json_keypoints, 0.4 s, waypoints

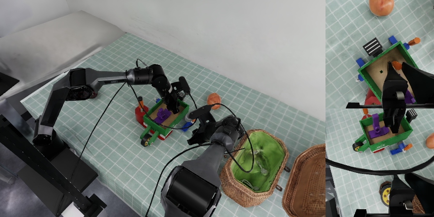R 343 -178 138, 19 46 -87, 93 -37 1, 27. L 423 -20 100, 28 -20 -94, -60 -80 -1, 30. Camera -67 -331 826, 49 38 -79, 61 -79 -1
{"right": {"points": [320.0, -233.4, 241.6, 320.8, -169.4, 137.4, 364.9, -187.1, 137.7]}, "left": {"points": [389.6, 3.8, 212.5, 408.3, -40.1, 99.6, 438.3, -0.2, 100.1]}}

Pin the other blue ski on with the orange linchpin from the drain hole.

{"right": {"points": [320.4, -234.0, 241.3, 321.3, -169.8, 137.2, 365.4, -187.5, 137.5]}, "left": {"points": [390.5, 6.3, 213.2, 409.1, -38.2, 100.6, 438.5, 1.2, 100.6]}}
